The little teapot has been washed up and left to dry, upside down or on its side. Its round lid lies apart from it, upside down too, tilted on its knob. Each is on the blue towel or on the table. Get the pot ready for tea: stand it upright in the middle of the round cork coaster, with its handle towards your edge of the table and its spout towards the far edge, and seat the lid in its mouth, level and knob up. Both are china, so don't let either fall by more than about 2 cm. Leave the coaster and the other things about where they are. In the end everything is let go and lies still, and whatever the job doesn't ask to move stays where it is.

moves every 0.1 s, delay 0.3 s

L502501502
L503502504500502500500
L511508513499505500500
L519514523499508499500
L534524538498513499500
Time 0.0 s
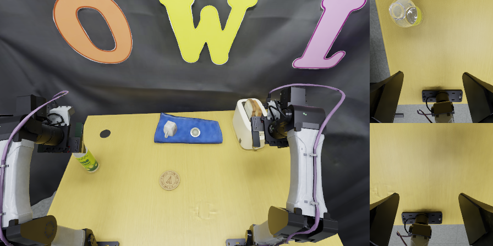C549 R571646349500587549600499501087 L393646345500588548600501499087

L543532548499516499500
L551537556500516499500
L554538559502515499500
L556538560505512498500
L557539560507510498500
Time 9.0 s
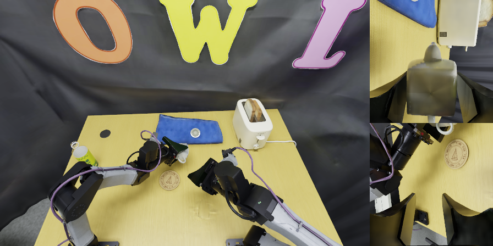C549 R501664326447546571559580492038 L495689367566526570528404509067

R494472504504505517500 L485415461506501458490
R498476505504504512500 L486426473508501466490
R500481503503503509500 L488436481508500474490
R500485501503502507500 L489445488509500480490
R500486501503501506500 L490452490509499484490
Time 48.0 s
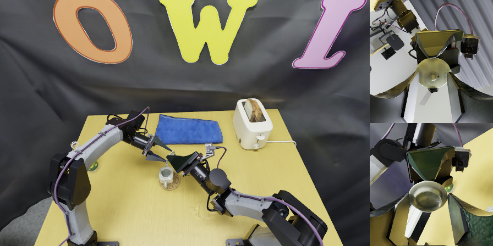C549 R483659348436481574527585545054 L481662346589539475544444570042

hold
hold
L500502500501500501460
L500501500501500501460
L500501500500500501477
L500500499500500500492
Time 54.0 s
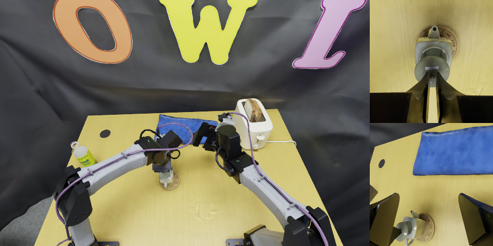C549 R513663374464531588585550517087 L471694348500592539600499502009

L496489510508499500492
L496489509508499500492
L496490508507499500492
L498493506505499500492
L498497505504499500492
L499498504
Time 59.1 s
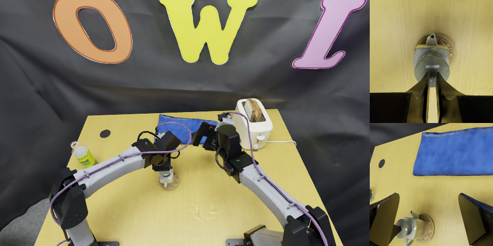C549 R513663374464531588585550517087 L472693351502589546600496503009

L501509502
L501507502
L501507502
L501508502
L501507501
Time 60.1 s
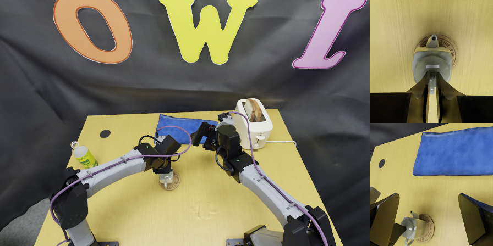C549 R513663374464531588585550517087 L472698351503588547600495503009

L500503501
L500503501
L500503501
L500503501
L500503501
L500503501
L500503500
L500503500
L500503501
L500503500
L500503500
L500503500
L500503500
L500503500
L500503500
L500503500
L500503500
L500503500
L500503500
L500503500
L500503500499500501540
L500502500499500501540
L500501500500501501540
L500500500500501501540
L500500500500500500535
L500500500500500500518
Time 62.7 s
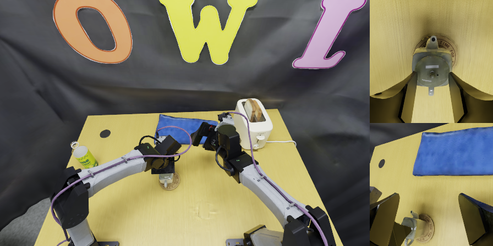C549 R513663374464531588585550517087 L472699351502588547600496503051

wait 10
L500505499
L500509499499500501500
L500518498499500502500
L500526498499500503500
L500530497499500503500
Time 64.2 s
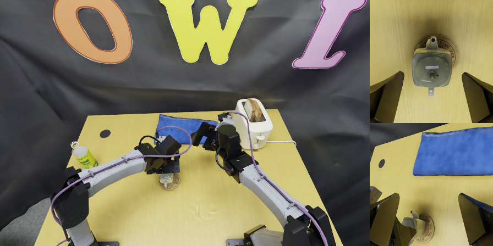C549 R513663374464531588585550517087 L472700351502588547600496503086

L500528499499500503500
L501518501
L502510502
L502504501
L501503500
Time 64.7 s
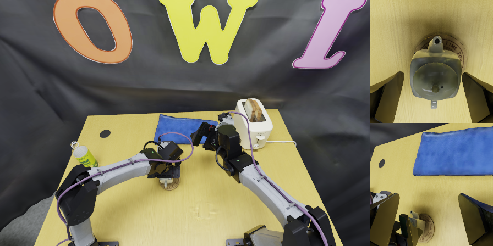C549 R513663374464531588585550517087 L471709350498590544600501502086

L500503499
L500503499
L499503499
L499503499
L499503499
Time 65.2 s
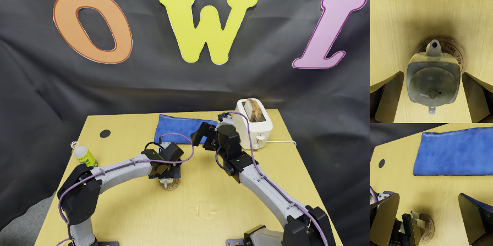C549 R513663374464531588585550517087 L472709350499589545600500502086

L499503499
L499503499
L499502499
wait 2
L500501500500500500460
L500501499500500500460
L500501499500500500460
L500501499500500500460
L499501499499500500460
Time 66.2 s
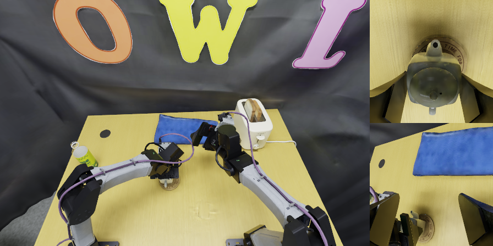C549 R513663374464531588585550517087 L472710350499589546600500502066

L499501499499500500460
L500497499
L499493499
L502492499
L505492498
L508493497
L511494498
L509495498
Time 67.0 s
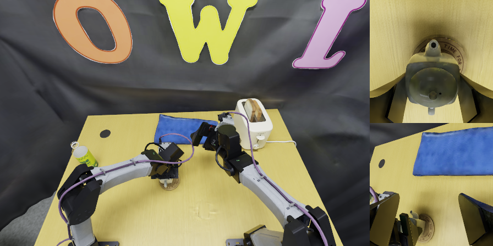C549 R513663374464531588585550517087 L472710350499589545600500502066

L507497499
L505499499
L505500500
L505502500
L505501499
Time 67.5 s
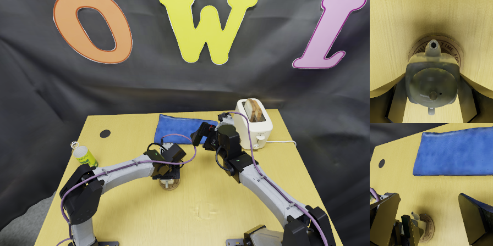C549 R513663374464531588585550517087 L473710350498589545600501502066

L505501500
L505501500
L505501500
L505501500
L505501500
L505501499
L505501499
L504501499
L504501499
L504501499
L504501499499500499521
L504501499499500499521
L503501499500500499520
L502496500
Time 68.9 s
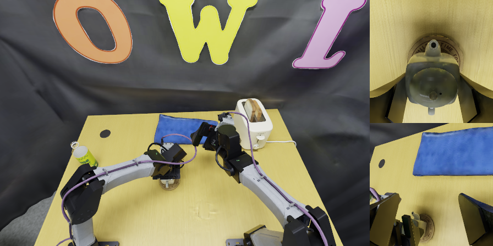C549 R513663374464531588585550517087 L474710349497589545600501503076

L502493502
L501493502
L500493501
L500493501
L500493501
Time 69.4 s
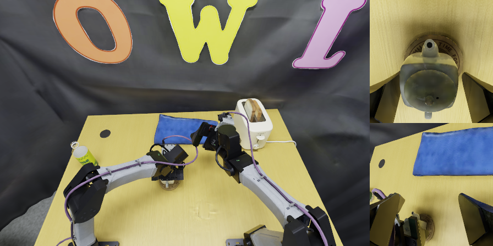C549 R513663374464531588585550517087 L474712349497589545600502503086

L500491500
L500488500
L500480497
L500471495
L499457491
L496446488
L489435484
L485429481
L479431479
L473437478
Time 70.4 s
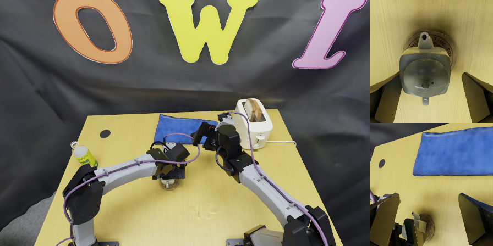C549 R513663374464531588585550517087 L476700347499589545600500502086

L472451479
L474461482499500503500
L479472486
L483479490
L487482492
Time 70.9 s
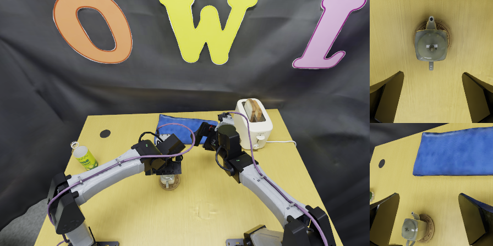C549 R513663374464531588585550517087 L472684342500589546600499503086

L489482494
L490482495
L491481496
L491481496
L491481496
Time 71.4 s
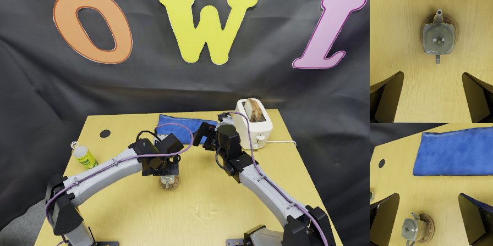C549 R513663374464531588585550517087 L471683341498590544600501502086

L491481496
L491481496
L491481496
L493483497
L495489499
L496496500
L496498500
L496499500
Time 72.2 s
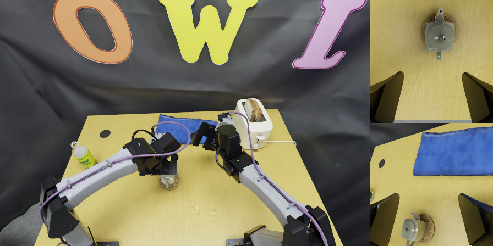C549 R513663374464531588585550517087 L470679340500589546600499502086

L497498500
L497498501
L497498501
L497498501
L497498501
L497498501
L497498501
L498498501
L498498501
L499499501
L499499501
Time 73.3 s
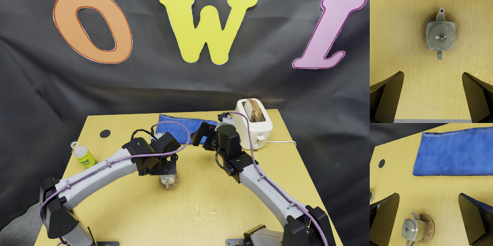C549 R513663374464531588585550517087 L469679340499589545600500503086

hold
hold
hold
hold
hold
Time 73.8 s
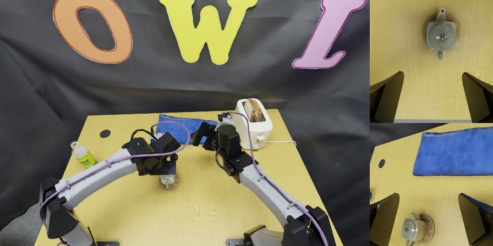C549 R513663374464531588585550517087 L469679340499589546600500503086

hold
hold
hold
hold
hold
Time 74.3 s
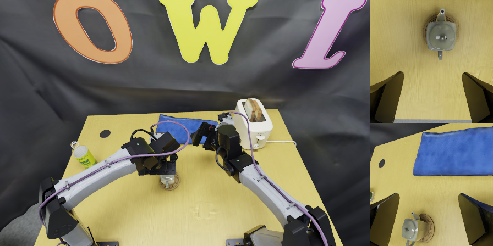C549 R513663374464531588585550517087 L469679340499589546600500503086

hold
hold
hold
hold
hold
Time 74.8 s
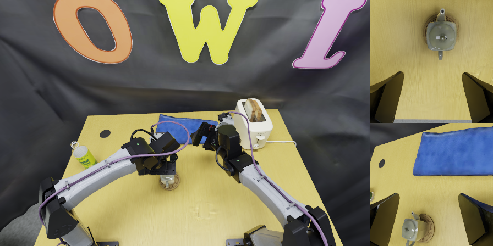C549 R513663374464531588585550517087 L469679340499589546600500502086

done
